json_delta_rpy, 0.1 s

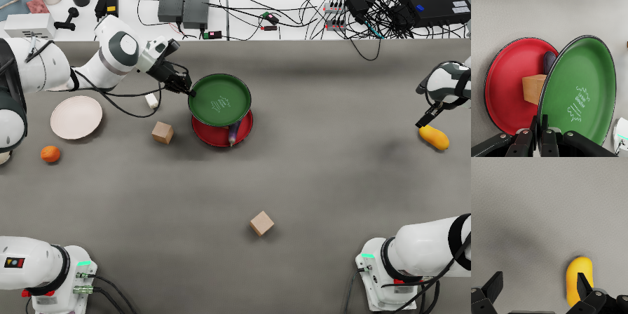R 470 -721 154, 0 -3 -100, 67 -74 2, 89. L 575 122 174, -19 -67 -72, -20 -69 69, 8. Camera -55 -1 1053, 39 -3 -92, -3 -100 2

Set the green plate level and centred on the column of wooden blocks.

{"right": {"position": {"x": -2.0, "y": -20.9, "z": -2.7}, "rotation": {"roll": 0.0, "pitch": 0.1, "yaw": 0.8}}, "left": {"position": {"x": 0.1, "y": 0.3, "z": -0.9}, "grip": 0.00}}
